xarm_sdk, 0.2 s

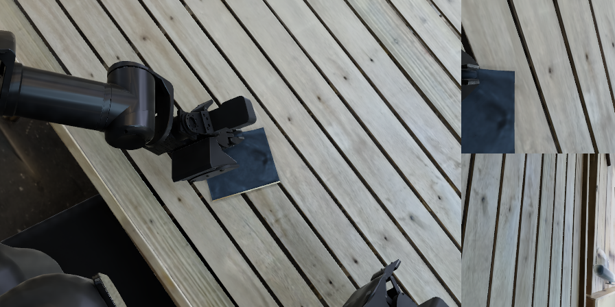R 465 -213 128, 80 15 -58, 17 -99 -3, 105. L 353 200 23, 52 -17 -84, -32 -95 0, 9. Camera 217 13 1185, 9 14 -99, 83 -56 0
right.set_servo_cartesian([465.2, -213.2, 127.8, -177.3, -54.4, 7.6])
right.set_gripper_position(850)
left.set_servo_cartesian([352.8, 200.2, 23.4, -179.7, -32.9, -18.7])
left.set_gripper_position(70)

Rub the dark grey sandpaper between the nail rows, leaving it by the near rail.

left.set_servo_cartesian([351.3, 236.7, 23.4, -179.7, -32.9, -17.3])
left.set_gripper_position(0)
